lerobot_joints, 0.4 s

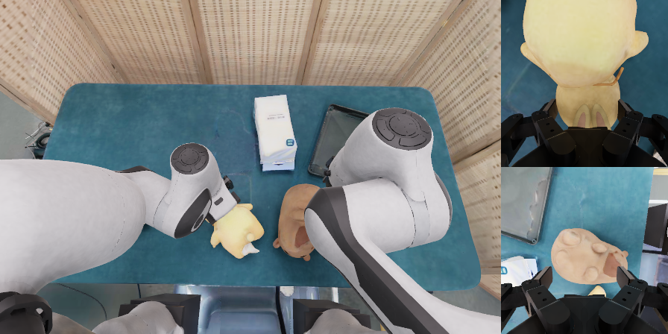R joints 18 -35 -9 -164 -6 129 58, 318 -195 225, -1 1 -100, -100 -2 1, 85. L joints -22 3 -1 -161 0 164 68, 340 100 62, 0 0 -100, -68 73 0, 76. Camera 144 -21 842, 37 2 -93, 3 -100 -1
{"right_j1.pos": 17.8, "right_j2.pos": -35.5, "right_j3.pos": -8.8, "right_j4.pos": -164.3, "right_j5.pos": -6.1, "right_j6.pos": 128.8, "right_j7.pos": 58.4, "right_grip.pos": 100, "left_j1.pos": -22.1, "left_j2.pos": 3.0, "left_j3.pos": -1.5, "left_j4.pos": -161.0, "left_j5.pos": -0.1, "left_j6.pos": 163.9, "left_j7.pos": 68.4, "left_grip.pos": 90}

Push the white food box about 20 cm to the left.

{"right_j1.pos": 17.6, "right_j2.pos": -35.5, "right_j3.pos": -8.8, "right_j4.pos": -164.3, "right_j5.pos": -6.3, "right_j6.pos": 128.8, "right_j7.pos": 58.5, "right_grip.pos": 100, "left_j1.pos": -22.1, "left_j2.pos": 4.7, "left_j3.pos": -1.5, "left_j4.pos": -161.0, "left_j5.pos": 0.7, "left_j6.pos": 165.7, "left_j7.pos": 67.7, "left_grip.pos": 100}
